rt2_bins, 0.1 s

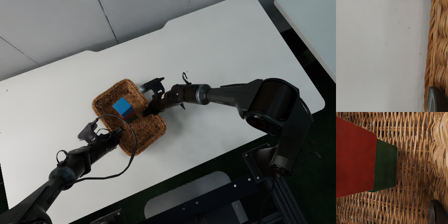R 351 11 56, 22 49 -84, 26 -86 -43, 14. L 293 180 51, 28 -35 -89, 25 -87 42, 13. Camera 146 20 768, 22 -9 -97, -39 -92 0

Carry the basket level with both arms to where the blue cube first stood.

0 128 128 132 128 128 128 255 128 128 132 128 128 128 255
